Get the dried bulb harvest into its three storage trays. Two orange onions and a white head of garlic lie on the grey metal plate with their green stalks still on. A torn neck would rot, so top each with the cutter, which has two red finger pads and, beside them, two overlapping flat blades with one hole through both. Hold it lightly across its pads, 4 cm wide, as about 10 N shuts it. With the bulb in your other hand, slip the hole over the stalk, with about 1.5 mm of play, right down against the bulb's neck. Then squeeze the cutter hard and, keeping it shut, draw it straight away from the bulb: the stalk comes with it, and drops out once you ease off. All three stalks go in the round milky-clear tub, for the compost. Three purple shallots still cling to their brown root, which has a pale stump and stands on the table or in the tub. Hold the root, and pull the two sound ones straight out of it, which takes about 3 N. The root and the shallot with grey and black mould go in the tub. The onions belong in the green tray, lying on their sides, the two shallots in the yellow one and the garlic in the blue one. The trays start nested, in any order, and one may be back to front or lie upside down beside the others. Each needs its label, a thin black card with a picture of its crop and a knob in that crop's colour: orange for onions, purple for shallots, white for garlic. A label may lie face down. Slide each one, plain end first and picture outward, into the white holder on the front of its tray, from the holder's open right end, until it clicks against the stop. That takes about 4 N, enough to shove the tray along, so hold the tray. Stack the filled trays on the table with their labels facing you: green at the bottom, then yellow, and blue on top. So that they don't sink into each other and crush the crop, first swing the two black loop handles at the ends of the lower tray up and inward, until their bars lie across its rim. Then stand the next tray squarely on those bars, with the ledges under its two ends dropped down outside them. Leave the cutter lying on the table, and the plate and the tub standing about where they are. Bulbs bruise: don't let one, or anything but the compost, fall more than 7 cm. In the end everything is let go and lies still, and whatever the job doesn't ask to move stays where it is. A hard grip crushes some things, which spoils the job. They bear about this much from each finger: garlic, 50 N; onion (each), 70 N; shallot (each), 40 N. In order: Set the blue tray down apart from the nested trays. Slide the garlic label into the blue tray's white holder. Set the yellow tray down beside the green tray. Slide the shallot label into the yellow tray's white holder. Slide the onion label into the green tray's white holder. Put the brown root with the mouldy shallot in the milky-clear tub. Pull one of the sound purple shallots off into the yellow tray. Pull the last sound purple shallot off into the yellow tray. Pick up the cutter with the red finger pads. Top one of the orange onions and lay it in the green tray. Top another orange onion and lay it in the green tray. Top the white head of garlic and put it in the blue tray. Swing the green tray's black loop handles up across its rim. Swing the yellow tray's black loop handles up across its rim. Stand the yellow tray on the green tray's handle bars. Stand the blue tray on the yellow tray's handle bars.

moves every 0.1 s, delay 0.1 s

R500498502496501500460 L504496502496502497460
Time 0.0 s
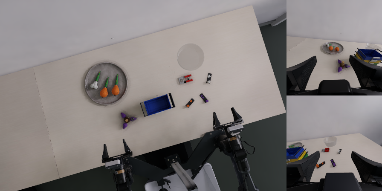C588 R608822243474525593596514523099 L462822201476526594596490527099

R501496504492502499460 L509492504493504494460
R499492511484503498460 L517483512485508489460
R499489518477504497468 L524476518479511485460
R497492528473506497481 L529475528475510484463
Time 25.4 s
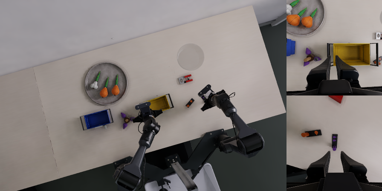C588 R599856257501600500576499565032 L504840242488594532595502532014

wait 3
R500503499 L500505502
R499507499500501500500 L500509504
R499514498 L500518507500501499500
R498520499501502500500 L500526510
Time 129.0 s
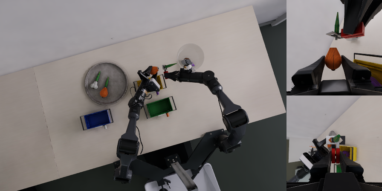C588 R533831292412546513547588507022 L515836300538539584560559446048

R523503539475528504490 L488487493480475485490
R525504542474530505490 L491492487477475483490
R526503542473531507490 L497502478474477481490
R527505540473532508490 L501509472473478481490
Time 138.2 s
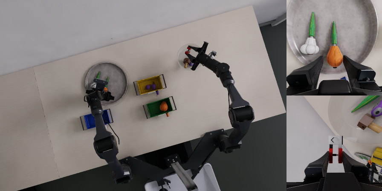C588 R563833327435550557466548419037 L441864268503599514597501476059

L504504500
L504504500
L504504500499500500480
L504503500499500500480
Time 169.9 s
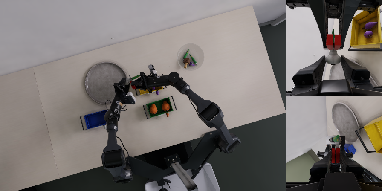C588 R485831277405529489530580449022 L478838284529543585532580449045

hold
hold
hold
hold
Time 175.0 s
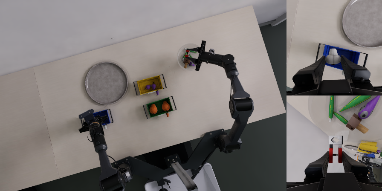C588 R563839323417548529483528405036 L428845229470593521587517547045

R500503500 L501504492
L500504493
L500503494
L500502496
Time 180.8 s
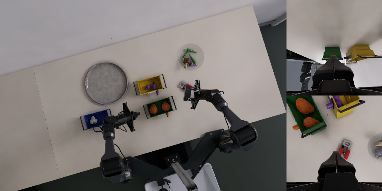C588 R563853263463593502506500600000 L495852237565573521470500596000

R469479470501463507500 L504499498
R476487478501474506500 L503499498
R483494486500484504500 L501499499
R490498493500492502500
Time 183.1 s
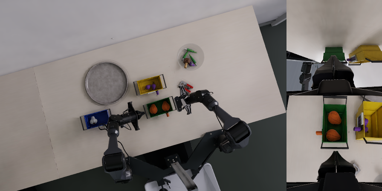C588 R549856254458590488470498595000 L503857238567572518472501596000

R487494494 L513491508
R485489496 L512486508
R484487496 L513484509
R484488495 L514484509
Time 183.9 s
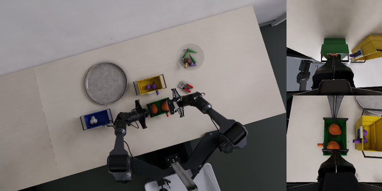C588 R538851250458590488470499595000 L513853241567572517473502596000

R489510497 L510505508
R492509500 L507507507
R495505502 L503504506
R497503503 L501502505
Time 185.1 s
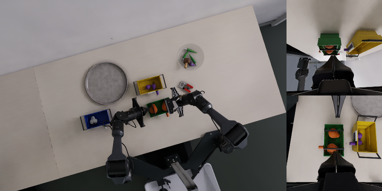C588 R538843254456589488473499596000 L505841247566571524469497595000

R505501564499515509500 L450490555505488502500
R506509570499517509500 L445507552500487501500
R507513565500516509500 L448527540494488500500
R507514559500514508500 L454539531492489499500
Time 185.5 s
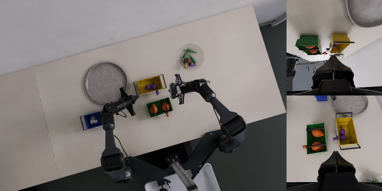C588 R540846275446584494490501600000 L489842265561571535456493590000

R504512541501510505500 L471535519493492499500
R501510527502507503500 L486526512495495499500
R499505514502504502500 L494512507498497500500
R500501508 L496503506
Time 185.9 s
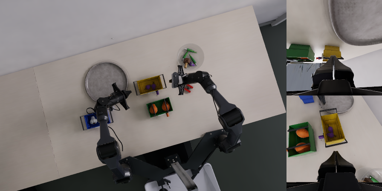C588 R540850285442582498498501600000 L482853269561572533451501587000

R501499506 L497499505
R502499506 L497498505
R502499506 L497498505
R502499505 L497498504
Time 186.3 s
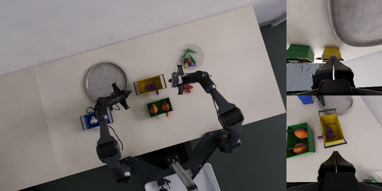C588 R540850285441581499499501600000 L482853269561572533451501587000

R502499504 L497498504
R502499503 L498499502
R501499502 L499499501
hold
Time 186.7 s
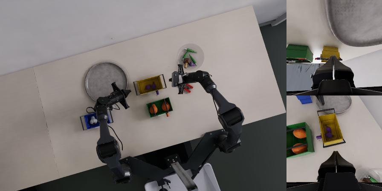C588 R540850286441581500500500600000 L481852270560572534450500586000

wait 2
R498503499 L503501501
R495506497500499500500 L506503501500501500500
R491513496 L510508503
R488519494 L515513505
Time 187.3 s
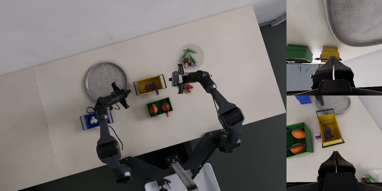C588 R540851287441581502501499600000 L482853270559573535450500586000

R486522493 L518514507
R484521492 L519512508
R483512492 L518503507
R483503492 L517496507
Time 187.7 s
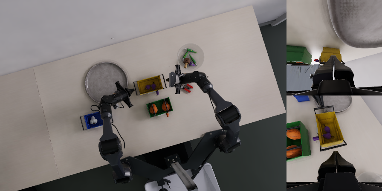C588 R536856286441581501500499600000 L488857272559573534450501587000

R482493493 L516490505
R482488494 L515487504
R482488493 L516485504
R482489491 L517484504
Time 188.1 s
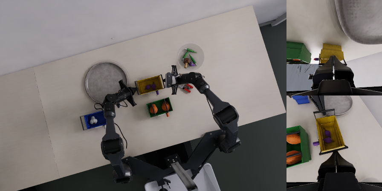C588 R530854285441581502501498600000 L493854274560573534449502586000

R481492490 L518489505
R479496490 L519493505
R480502491 L518500505
R481509491 L516504505
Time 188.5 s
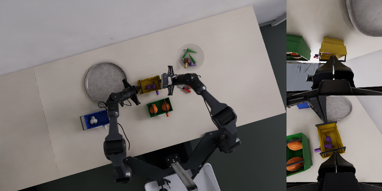C588 R524851284440580503501497600000 L498852275560573534450501586000

R486512492 L512506504
R490512493 L508508503
R494508496 L505506502
R496504498 L503504501
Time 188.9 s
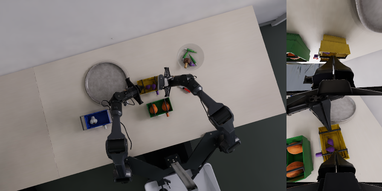C588 R521854282441581500499499600000 L501854276559573534450500587000

R500499498 L499497499
R504494498 L495493497
R510483498 L489483493
R516472497 L484472489
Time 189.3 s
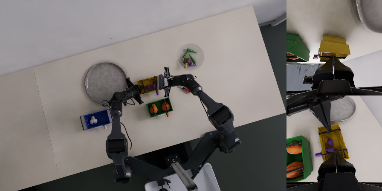C588 R521852283441581501500498600000 L501852276559573535450500586000

R523472497501505497500 L482469486502505503521
R528479496502509494500 L484473485504508507521
R532495493506518492500 L493483486508516514513
R534507493511524491500 L500490489511522519500
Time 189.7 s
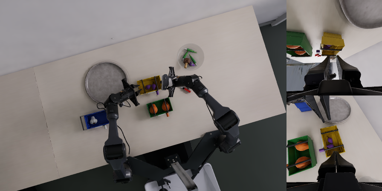C588 R530844282445583509509495600000 L495843273557575535455493589020

R534510488515526494500 L503495492513527523500
R531507482517524499500 L505496494513529525500
R527502473517519506500 L504496496513529526500
R523498466517514512500 L502496497513529526500
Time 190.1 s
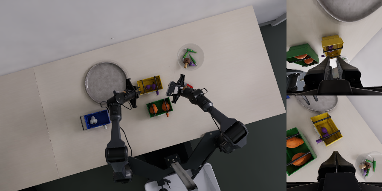C588 R542847276455581537535478591000 L496842272546584529487474596020

R518497462514508513500 L500497498513530526500
R509497465508503514500 L499497499509521518500
R505497455505498517500 L498497500509521518500
R505502440500494519500 L498498502510523520500
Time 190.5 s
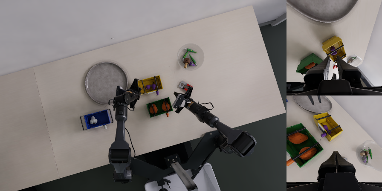C588 R548847264448569550545473585000 L496843270535590526519465592020

R508507427495492520500 L498498503511528524500
R511513425489491518500 L498498504511530526500
R512515426486490515500 L497499504510531526500
R510513442487492510500 L497500505509531527500
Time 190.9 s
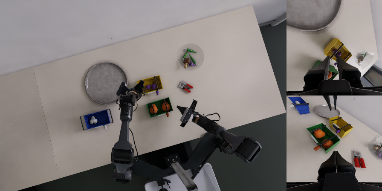C588 R553852241433563540543489590000 L496844271520594526555467577020

R508511456490494507500 L497500505509531527500
R503505474494496504500 L497502505507531527500
R501502485497497502500 L497503505506532526500
R500502491498498501500 L497507505504529524500
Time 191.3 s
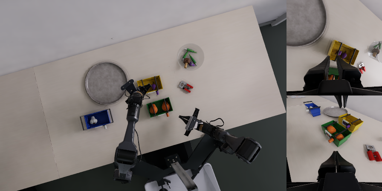C588 R555854232428561533540498592000 L496844271503596529585482550020

R500502492 L498511506503527523500
R500503493 L498514506502519517500
R501503493 L498514505501513511500
R501503494 L498510503500507506500
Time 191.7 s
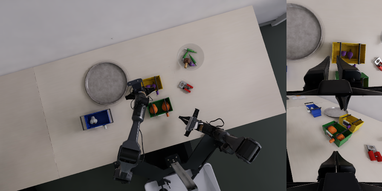C588 R555853231427561532540499592000 L496847273493594532596498529020

R501502496 L498507501500504504500
R500501498 L498505500500503502500
L499504500500503502500
L499503500
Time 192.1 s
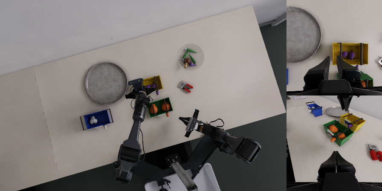C588 R555854230427561531539500592000 L495848274492594533596499526020

L499503499
L499503499
L499503500
hold
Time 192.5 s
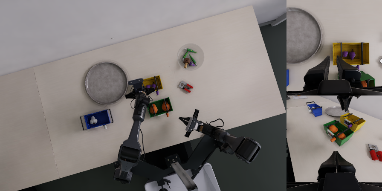C588 R555854230427561531539500592000 L495849273491594533597500525020

hold
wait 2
L500503502
L499506504
L498514508
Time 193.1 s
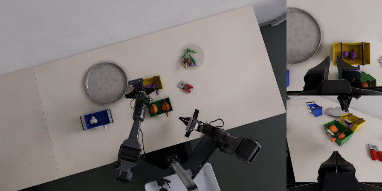C588 R555854230427561531539500592000 L495850274491594532597501524020

L497520511
L497520512
L497517512
L496510510
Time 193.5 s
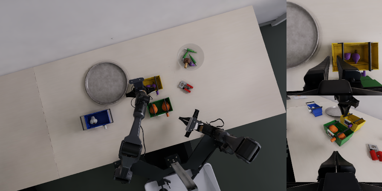C588 R555854230427561531539500592000 L495858275491595531597502523020

L496505509502498499500
L496500507502498499500
L497497506
L497496505
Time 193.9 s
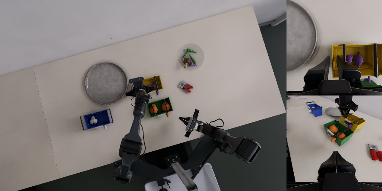C588 R555854230427561531539500592000 L495860276491594532597501523020

L497496504
L497496504502499499480
L497496504502499500480
L498497503501499500493
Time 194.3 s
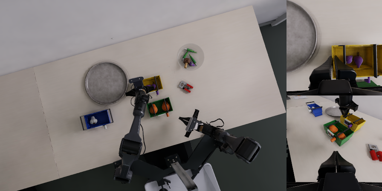C588 R555854230427561531539500592000 L494860277491594532597501523003

L499497502
L499497501
L499498501
L499498500
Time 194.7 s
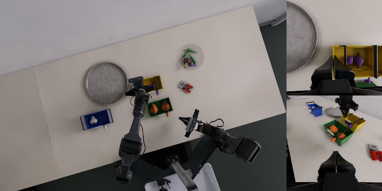C588 R555854230427561531539500592000 L494860277491594533597501524003

L500498500
L500493500
L500487500
L501475500
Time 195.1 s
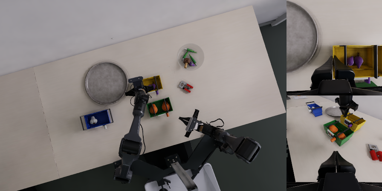C588 R555854230427561531539500592000 L494859277490594532597502524003

L502463500
L508453493
L514449487502500498498
L521451473501499498498
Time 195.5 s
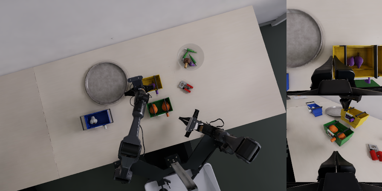C588 R555854230427561531539500592000 L493847276489594532597503525003

L528454462
L529466456500498498498
L525478455
L520486458
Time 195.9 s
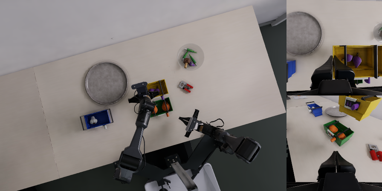C588 R555854230427561531539500592000 L502834264490594533596500528003

L516495459499499500498
L514500461
L513503465500499499498
L511503474
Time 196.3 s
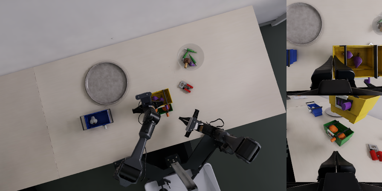C588 R555854230427561531539500592000 L505833251489595530596502529003

L509506483
L508507488
L507508490
L506507491501500499498
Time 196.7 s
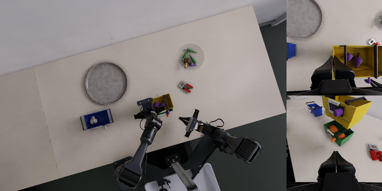C588 R555854230427561531539500592000 L507836246489595531595502530003

L506506492
L505505494
L505505496
L504506497
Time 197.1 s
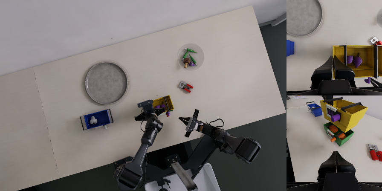C588 R555854230427561531539500592000 L507838244488595530595502532003

L504506498
L504504498
L504502499
L504501499
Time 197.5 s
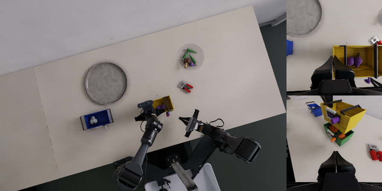C588 R555854230427561531539500592000 L507840244489594531595501532003

L504501499
L504501499
L504501498
L503501498
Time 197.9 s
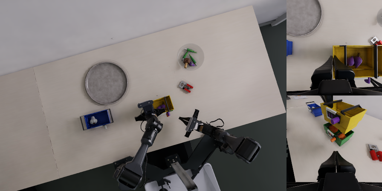C588 R555854230427561531539500592000 L508840244489594531595501531003

hold
hold
hold
hold
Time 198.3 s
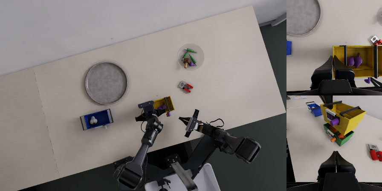C588 R555854230427561531539500592000 L508840243489594532595501530003

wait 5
L500501499
L501503497
L502506496
L502505497
L501505498
L501506499
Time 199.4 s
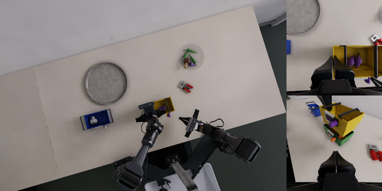C588 R555854230427561531539500592000 L509841242489594532595501530003

L500506499
L500506500
L500504500
L500503500
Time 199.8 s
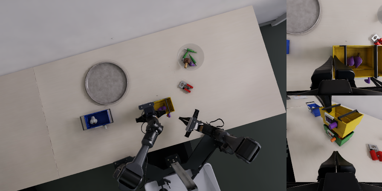C588 R555854230427561531539500592000 L509842242490594532595500530003

L500503500
L500503500
L500503500
L500503500
L500502500
L500502500
hold
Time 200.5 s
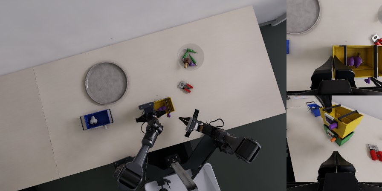C588 R555854230427561531539500592000 L509843242490594532595500530003

hold
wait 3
R500500500500500500540 L500501500
R500500500500500499540 L500502500501501501498
R500500500500499500533 L500503500
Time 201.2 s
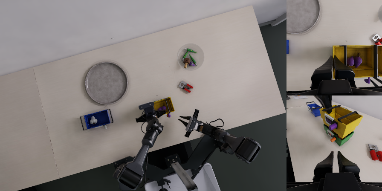C588 R555854230427561531539500592032 L509843242489594532595501530003

R500500500500500500513 L500504500
L500503499
L500502499
R499489503501500504500 L500501499500500500519
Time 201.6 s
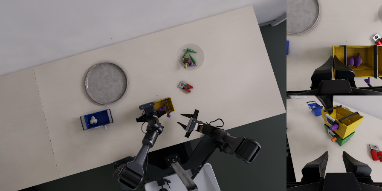C588 R555854230427561530538500593045 L509844242489594533596501529003

R498478505503500508500 L500501499500500500519
R498469504504500510500 L499501499499500500512
R499467503505500511500 L499501498
R500478501503500508500 L499497497
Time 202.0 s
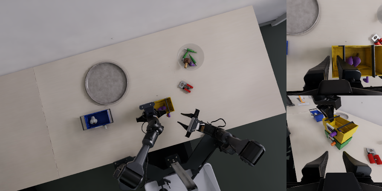C588 R554846231421553532538500593045 L510844243490594533596500530020

R502490501502500503500 L499493496
R501496501 L501481491
R500497501 L503469488
R501497501 L492467491498500500495
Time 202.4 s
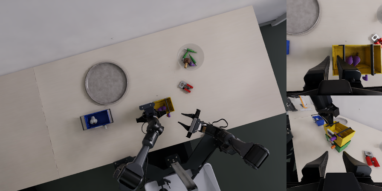C588 R554844231420551532537500593045 L510840241489594533596501530020

R501498501 L479471495497501500495
L455487503495502500500
L437500510493502499500
L426509509493503499500
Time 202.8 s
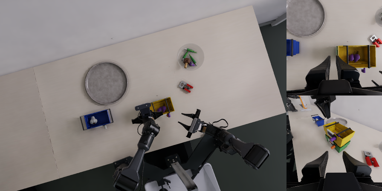C588 R554844231420550533538500593045 L498834242489595529596502529016

L423513506494504498500
L423513501496504497500
L423511498498504496500
L424510492500503497500
